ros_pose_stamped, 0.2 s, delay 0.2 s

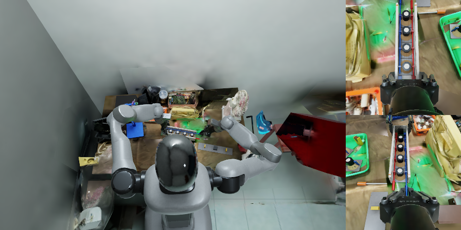R 458 -209 33, 15 55 -82, 96 -27 0, 8. L 503 32 26, -7 -25 -97, -96 27 0, 65. Camera -193 9 1502, 49 -1 -87, -6 -100 -2
right_pose: {position: {x: 0.4575, y: -0.2087, z: 0.0328}, orientation: {x: -0.760, y: -0.577, z: -0.240, w: 0.181}}
right_gripper: {position: 0.0084}
left_pose: {position: {x: 0.5027, y: 0.0323, z: 0.0256}, orientation: {x: 0.601, y: -0.789, z: 0.080, w: 0.104}}
left_gripper: {position: 0.0650}

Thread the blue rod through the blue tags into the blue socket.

right_pose: {position: {x: 0.4600, y: -0.1971, z: 0.0339}, orientation: {x: -0.758, y: -0.579, z: -0.240, w: 0.182}}
right_gripper: {position: 0.0000}
left_pose: {position: {x: 0.5029, y: 0.0323, z: 0.0256}, orientation: {x: 0.602, y: -0.788, z: 0.080, w: 0.104}}
left_gripper: {position: 0.0239}
